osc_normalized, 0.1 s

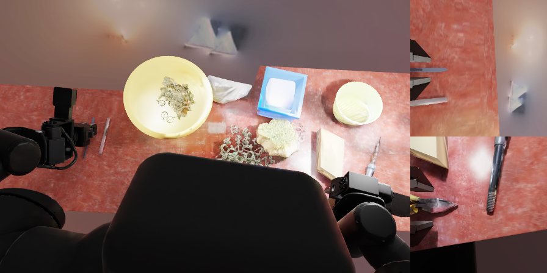R 227 -305 26, 1 0 -100, -100 8 -1, 41. L 314 405 19, 49 3 -87, 6 -100 0, 21. Camera 69 9 900, 30 6 -95, 18 -98 0

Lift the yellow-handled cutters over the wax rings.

[0.004, -0.001, -0.029, -0.003, -0.002, 0.000, 0.21, -0.017, -0.003, 0.068, 0.002, -0.002, -0.003, 0.59]
